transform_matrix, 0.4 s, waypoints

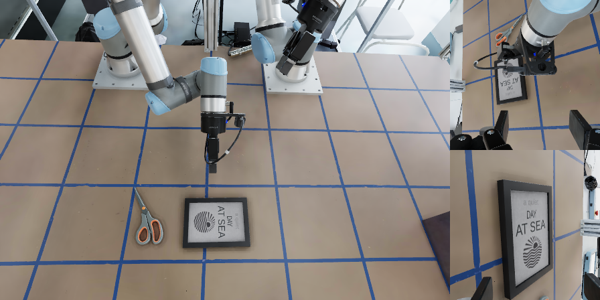R 543 15 114, 77 0 -64, 64 0 77, 87. L 363 193 353, 46 -44 -77, -83 10 -55, 66. Camera 869 11 802, -50 5 -87, 1 100 5
right matrix: 0.000 0.642 0.767 0.543 1.000 0.000 0.001 0.015 0.001 0.767 -0.642 0.114; gripper: 0.087
left matrix: -0.321 -0.827 0.461 0.363 -0.891 0.098 -0.444 0.193 0.322 -0.553 -0.769 0.353; gripper: 0.066

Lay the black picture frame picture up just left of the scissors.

done
